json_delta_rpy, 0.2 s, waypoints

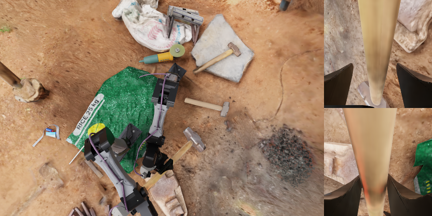R 229 -380 256, 0 -51 -86, -97 20 -11, 37. L 272 -195 170, 66 -44 -61, -72 -18 -67, 68. Camera 160 -84 1160, -10 14 -98, 81 58 0

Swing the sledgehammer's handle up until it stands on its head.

{"right": {"position": {"x": 3.2, "y": 0.3, "z": 11.4}, "rotation": {"roll": -0.6, "pitch": -2.0, "yaw": 1.0}, "grip": 0.00}, "left": {"position": {"x": 13.0, "y": 0.2, "z": -16.6}, "rotation": {"roll": 1.2, "pitch": 0.4, "yaw": 0.6}, "grip": 0.77}}
